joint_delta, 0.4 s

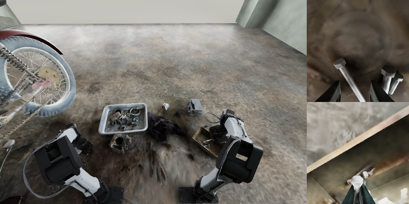R joints -28 100 73 -61 0 47, 283 -404 77, 5 -1 -100, -97 -25 -4, 6. L joints 35 100 58 -48 0 -118, 238 418 13, 0 0 -100, 46 89 0, 32. Camera -46 -13 825, 66 0 -75, 0 -100 0

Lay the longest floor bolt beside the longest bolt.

R563396485433491464494 L497509499499497502500
